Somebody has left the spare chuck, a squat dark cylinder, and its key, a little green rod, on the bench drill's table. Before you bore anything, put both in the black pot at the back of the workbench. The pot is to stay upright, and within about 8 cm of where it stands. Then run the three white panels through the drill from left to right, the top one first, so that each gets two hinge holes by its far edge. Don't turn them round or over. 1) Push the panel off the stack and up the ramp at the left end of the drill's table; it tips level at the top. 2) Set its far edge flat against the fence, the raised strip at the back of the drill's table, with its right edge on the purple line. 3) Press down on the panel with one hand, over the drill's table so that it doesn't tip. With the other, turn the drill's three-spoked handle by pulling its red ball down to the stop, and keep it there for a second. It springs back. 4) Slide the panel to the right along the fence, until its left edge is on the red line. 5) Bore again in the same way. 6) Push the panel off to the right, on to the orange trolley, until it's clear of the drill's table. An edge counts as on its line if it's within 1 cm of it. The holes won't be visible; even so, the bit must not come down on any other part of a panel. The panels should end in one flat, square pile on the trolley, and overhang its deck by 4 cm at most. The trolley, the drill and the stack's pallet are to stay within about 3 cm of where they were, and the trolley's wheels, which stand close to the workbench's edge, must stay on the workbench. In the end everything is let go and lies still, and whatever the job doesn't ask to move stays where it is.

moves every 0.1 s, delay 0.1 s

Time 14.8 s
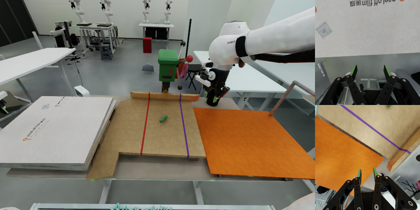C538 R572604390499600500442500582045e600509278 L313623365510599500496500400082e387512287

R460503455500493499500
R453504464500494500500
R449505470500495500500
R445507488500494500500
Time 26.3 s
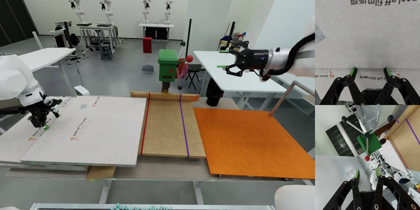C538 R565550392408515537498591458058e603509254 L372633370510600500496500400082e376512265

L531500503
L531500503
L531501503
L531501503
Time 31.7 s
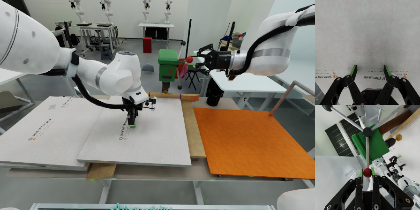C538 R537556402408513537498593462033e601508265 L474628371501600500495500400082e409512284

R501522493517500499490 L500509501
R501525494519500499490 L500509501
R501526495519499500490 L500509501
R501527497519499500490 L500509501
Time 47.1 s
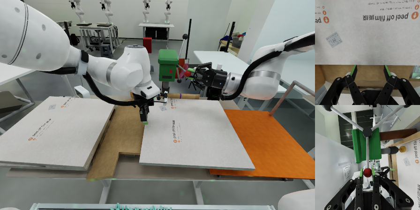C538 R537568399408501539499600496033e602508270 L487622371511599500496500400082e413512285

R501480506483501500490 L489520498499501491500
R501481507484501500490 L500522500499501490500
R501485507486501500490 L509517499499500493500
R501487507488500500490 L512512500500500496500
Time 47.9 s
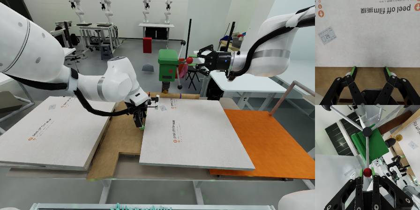C538 R537555402408514536498592461033e602508265 L487631371526596499495500400082e411512285

R500501501 L520502499
R500501501 L526501499
R500501501 L529501499
R501501501 L530502499
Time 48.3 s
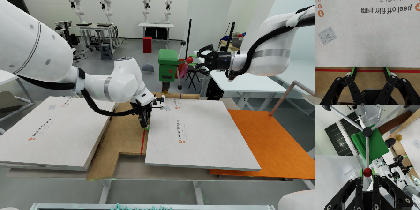C538 R537555403408514536498592461033e602508265 L494631370526597499495500400082e415513287

R500501501 L525501499
R500501501 L521500499
R500501501 L517499499
R501501501 L516500499
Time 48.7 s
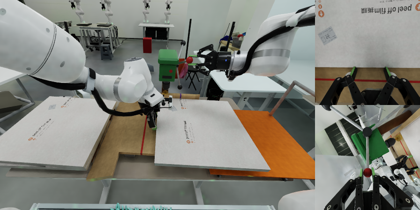C538 R537555403408514536498592461033e602508265 L502630370526597499495500400082e419515288

R500501501 L518501499
R500501501 L517501498
L517501499
L514501500
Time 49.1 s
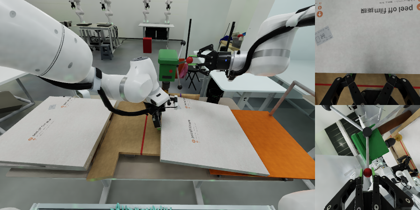C538 R537555402408514536498592461033e602508265 L508630370526596499495500400082e422516289

R501501501 L519500500
R500501501 L524501499
R500501501 L528501498
L529502498
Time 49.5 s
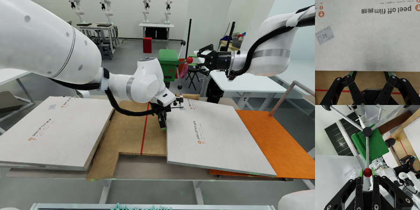C538 R537555402408514536498592461033e602508265 L515630369526597499495500400082e426518291

L529501499
L529502499
L529501499
L529501499
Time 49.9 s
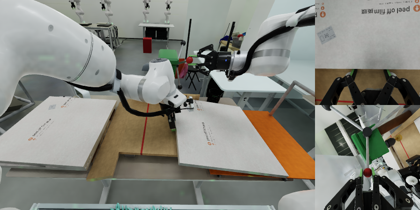C538 R537555402408514536498592461033e602508265 L526630369526597499495500400082e432521292

L529502499
R500501501 L529503499
R500501501 L529503499
R500501501 L529502499
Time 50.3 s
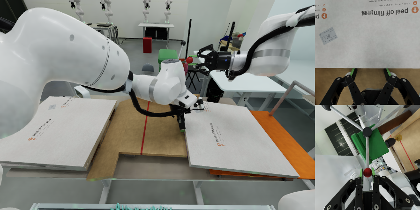C538 R537555402408514536498592461033e602508265 L537630368526596499495500400082e438525294

L529503499
L529503499
L532503498e516517510
L535502497e517519511
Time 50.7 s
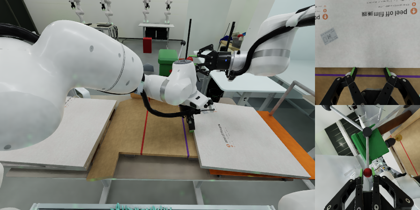C538 R537555402408514536498592461033e602508265 L548631367526597499495500400082e445530296

L534493498
L532485498
L507470500
L481463502
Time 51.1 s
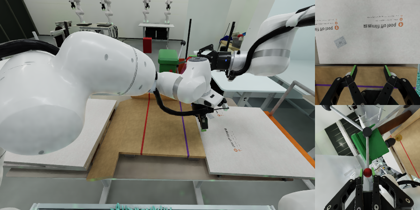C538 R537555402408514536498592461033e602508265 L561626366527596499495500400082e449535298

L472468503
L479478498
L494497498
L498503500
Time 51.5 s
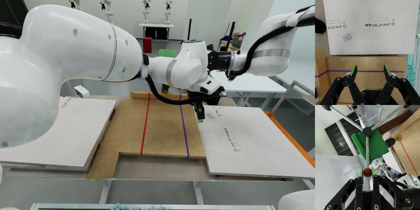C538 R537555402408514536498592461033e602508265 L553613366527596499495500400082e443529296

L500503501
L500503501
L500503501
L500503500
L500502500
hold
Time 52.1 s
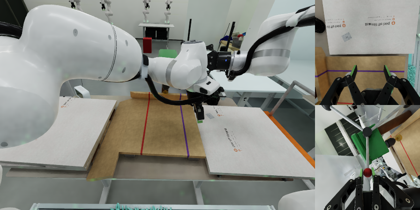C538 R537555402408514536498592461033e602508265 L553614366526596499495500400082e442528296

hold
L485501501
L470501501
L453499501
L448498499500500500500
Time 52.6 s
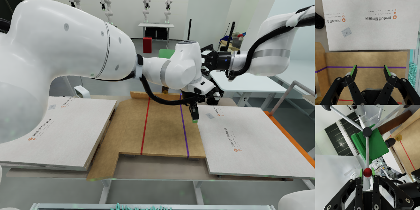C538 R537555402408514536498592461033e602508265 L545614368526597499495500400082e438525294

L441500499
L437501499
L433501500500500500500
L434500499
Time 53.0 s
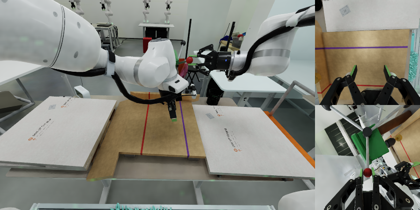C538 R537555402408514536499592461033e602508265 L520614369525597499495500400082e423516289

L436501500
L435501499500500501500
L435501500
L435500500
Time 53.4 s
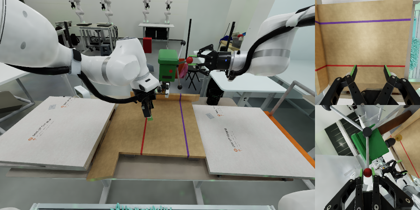C538 R537555402408514536499592461033e602508265 L493614370524597499496500400082e408511282

L435500499
L434500499
L435500499500500501500
L436500500
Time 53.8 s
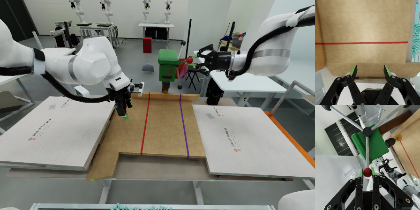C538 R537555402408514536499592461033e602508265 L465614371524597499496500400082e394509274

L436500499
L435500499
L435500499500501501500
L436500500e489502482
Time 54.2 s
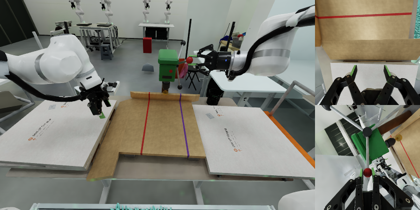C538 R537555402408514536499592461033e602508265 L437614372523597499496500400082e385510267

L437500500e493502485
L436501500
L437500499500500501500
L437500500
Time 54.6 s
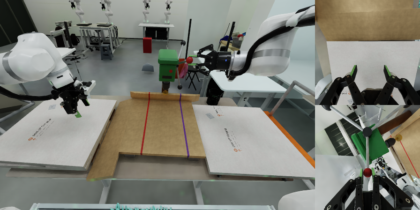C538 R537555402408514536499592461033e602508265 L410614373522597499496500400082e381511261

L437499501
L436500501
L436501501
L437500502500501501500
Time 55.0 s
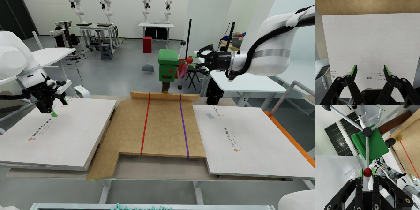C538 R537555402408514536499592461033e602508265 L383614374522598500496500400082e379511261

L437500502
L436500502
L437502501499500501500
L438503502
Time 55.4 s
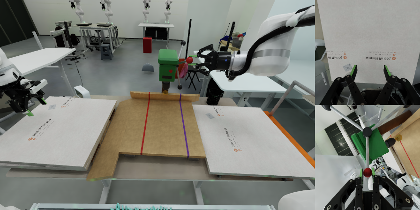C538 R537555402408514536499592461033e602508265 L355614374520598500496501400082e380511267

L440511499
L440518497
L448524496
L454525497
